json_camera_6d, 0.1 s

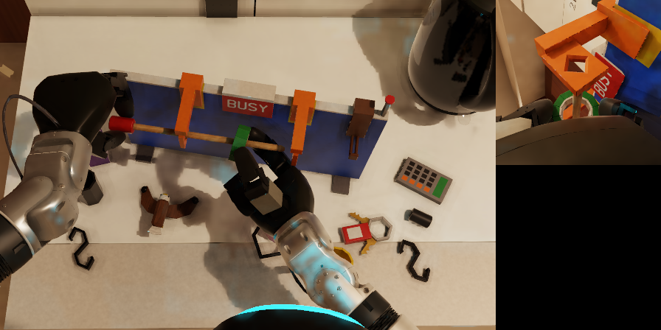R -1 -27 773, -47 -81 -35, 15 -46 88, 44, tips -31 56 128, -29 108 123, -56 44 54. L -158 -51 776, 25 20 95, 16 -97 16, 17, tips 6 74 129, 2 96 132, 43 41 59. Camera 871, 2 -40 -92
{"right": {"position": [-0.001, -0.027, 0.773], "rotation": [0.870, -0.364, -0.334, 0.145, -0.458, 0.877], "gripper": 0.044, "thumb": [-0.031, 0.056, 0.128], "index": [-0.029, 0.108, 0.123], "middle": [-0.056, 0.044, 0.054]}, "left": {"position": [-0.158, -0.051, 0.776], "rotation": [-0.955, -0.108, 0.275, 0.158, -0.974, 0.164], "gripper": 0.017, "thumb": [0.006, 0.074, 0.129], "index": [0.002, 0.096, 0.132], "middle": [0.043, 0.041, 0.059]}}

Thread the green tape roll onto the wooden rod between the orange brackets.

{"right": {"position": [-0.001, -0.027, 0.773], "rotation": [0.869, -0.364, -0.335, 0.146, -0.458, 0.877], "gripper": 0.031, "thumb": [-0.031, 0.056, 0.128], "index": [-0.029, 0.109, 0.124], "middle": [-0.056, 0.044, 0.054]}, "left": {"position": [-0.148, -0.049, 0.776], "rotation": [-0.955, -0.111, 0.274, 0.161, -0.973, 0.165], "gripper": 0.000, "thumb": [0.006, 0.074, 0.129], "index": [0.002, 0.097, 0.132], "middle": [0.043, 0.041, 0.059]}}
